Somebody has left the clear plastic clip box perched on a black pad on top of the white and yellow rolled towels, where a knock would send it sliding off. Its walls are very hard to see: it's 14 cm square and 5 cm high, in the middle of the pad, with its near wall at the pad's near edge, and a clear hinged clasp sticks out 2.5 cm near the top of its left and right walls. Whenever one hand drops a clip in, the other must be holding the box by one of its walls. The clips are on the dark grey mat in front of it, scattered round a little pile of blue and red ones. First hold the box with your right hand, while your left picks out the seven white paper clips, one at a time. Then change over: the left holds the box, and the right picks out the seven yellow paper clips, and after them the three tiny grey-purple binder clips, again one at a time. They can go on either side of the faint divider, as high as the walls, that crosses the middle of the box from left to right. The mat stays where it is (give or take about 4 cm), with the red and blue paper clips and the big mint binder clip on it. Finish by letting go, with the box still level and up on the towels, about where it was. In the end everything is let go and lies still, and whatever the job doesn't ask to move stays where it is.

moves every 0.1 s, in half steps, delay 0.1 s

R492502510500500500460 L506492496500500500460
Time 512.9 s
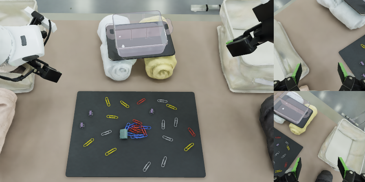C556 R555605356486578561581474553087e605546210 L437648366519586548584511447086e392537243

R483506521500500500460 L513484494500500500460
R466512542490512515460 L540482479497510503460
R459514555482526529460 L559486470494518509460
R452512561474534537464 L591496454490534513460
R451512558470538542473 L604502449487546516464
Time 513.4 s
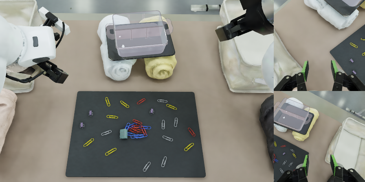C556 R548608364482581555590491543050e602542220 L447646361520588544577513437052e393538241

R451512554467540541483 L611510447485552516473
R455512553466540538493 L605512453487554512482
R457512549464540535500 L600514454486554509491
R457510548464540535500 L598512453486556507500
R460512547463542535500 L598512455488556504500
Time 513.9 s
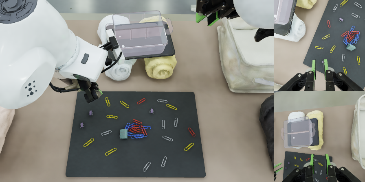C556 R536613377469587538595532502028e596538243 L475649347525595522535512407021e397538248

R460512547461542532500 L598514455488556502500
R460512547460542529500 L600518454487558499500
R460512547458540529500 L607518452488558497500
R460512547457540526500 L607524452490554494500
R462514547455542525500 L604528451490548492500
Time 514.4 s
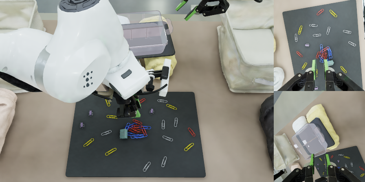C556 R525618390455587519570548447028e591542266 L504654332529596495477502403021e409541259

R459514548453540522500 L581536463492536493500
R459516548453540520500 L562540475496526494500
R460516553452540518500 L530534488499512497500
R457518549451540515500 L515524495
R456520551451536515500 L502508501
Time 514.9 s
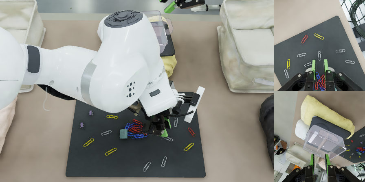C556 R515623401445583502538528412028e587551286 L517663325531594486459500409021e419545267

R456524556452534513500
R462528547462526509500
R469528539473518504500
R480520522487510501500
R490516513
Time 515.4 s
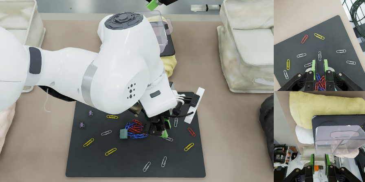C556 R506631412437577489513497401028e584566304 L517664326531594486459500409021e419545267

R499508504
hold
hold
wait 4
R493514502
R486528503
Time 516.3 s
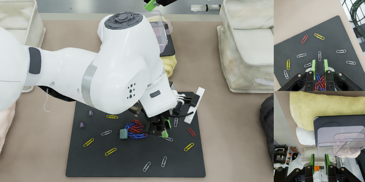C556 R505632413437577489512496401028e583569306 L518664326531594486459500409021e419545267

R483540504
R487538506
R494522504
R497514501
R498504499
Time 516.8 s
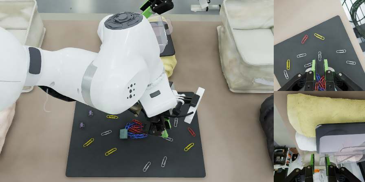C556 R503640413437577489512496401028e581571307 L518664326531594486459500409021e419545267

hold
hold
hold
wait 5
R500500500500500500472 L508516497
R500500500500500500472 L517532494
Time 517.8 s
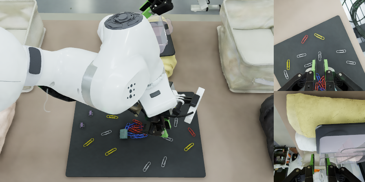C556 R502641413437577489512496401026e581571307 L518664325531594486459500409021e420545267

R500500500500500500475 L519540495
R500500500500500500485 L516534498500498500500
R500500500500500500495 L509518499
R500500500 L504512500
R500500500 L502508501
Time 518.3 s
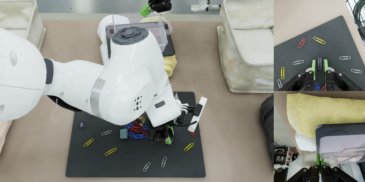C556 R502641413437577489512496401003e581571307 L520671324531594486459500409021e423547270

L502506501
L502504501
L502504501
R500500500 L502504501
L502504501
L502504501
L502504501
R500500500 L502504501
L502504501
L502504501
L502504501
L502504501
L502504501
L502504501
L502502501500500500479
L502500501500500500479
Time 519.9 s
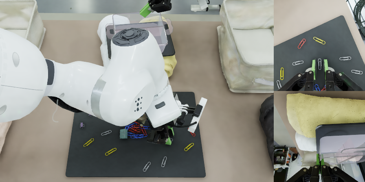C556 R502641413437577489512496401003e581571307 L521672324531594486460500409019e424548270

L502500501500500500481
L498500495498500499490
L496490499498500499493
L495478502500500500493
L486448525499496502493
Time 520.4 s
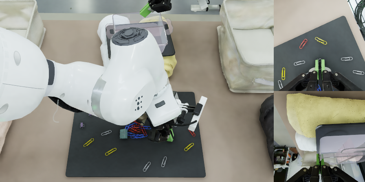C556 R502641413437577489512496401003e581571307 L521671325532594486460500408007e423547270

L474424548499492502493
L462414573499488502493
L461418581499486502493
L462424586499484502493
L461424588499484504493
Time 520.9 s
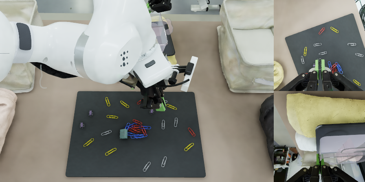C556 R502641413437577489512496401003e581571307 L514653341533594490469500405007e417545269

L458426589501482503493
L457428591499482502493
L457432593499482502493
L456434594499482502493
L462444584499484502493
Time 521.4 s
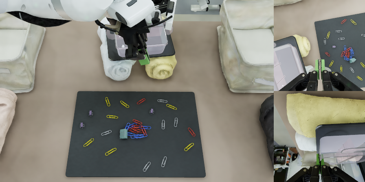C556 R502641413437577489512496401003e581571307 L503634368534594496487500401007e415546274

L465454572499488502493
L473474556499492502493
L479488543499494502493
L482514529500494500493
L483530528500494500493
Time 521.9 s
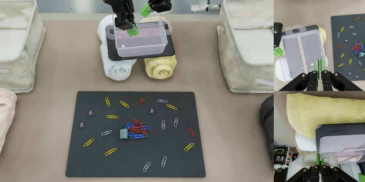C556 R502641413437577489512496401003e581571307 L497629382534594498495500400007e416549280

L488550519500494500493
L493560512500494500493
L497544503
L496524499
hold
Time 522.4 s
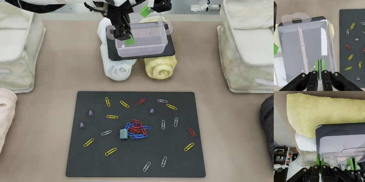C556 R502641413437577489512496401003e581571307 L495642385534594500499500400007e418551283

L496496499
L498494499
L498494499
L498496499
hold
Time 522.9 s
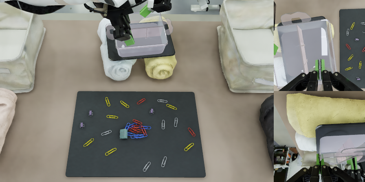C556 R502641413437577489512496401003e581571307 L495642385534594500499500400007e417551283

hold
hold
L498482499500500500514
L498468499500500500514
L497438497500496500514
L495422496499490502506
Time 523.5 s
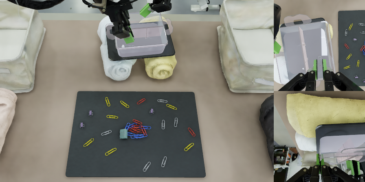C556 R502641413437577489512496401003e581571307 L494636385535594500500500400021e416550281

L490432492499492502500
L487454490499494502500
L484496474500492500500
L481516456499492502500
L473540422502486501500
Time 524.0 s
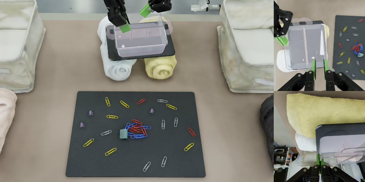C556 R502641413437577489512496401003e581571307 L491626381534594501507499400021e412546275

L469552404502482501500
L466564390502480501500
L468564391502478501500
L470566396503478499500
L471568394503480499500
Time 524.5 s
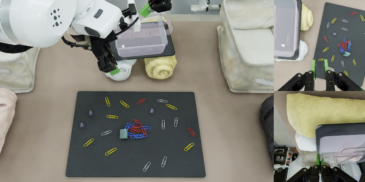C556 R502641413437577489512496401003e581571307 L483642352532594508525499403021e401539256

L472570398503482499500
L474570403503482499500
L479568423503486499500
L484562442501490498500
L496542473
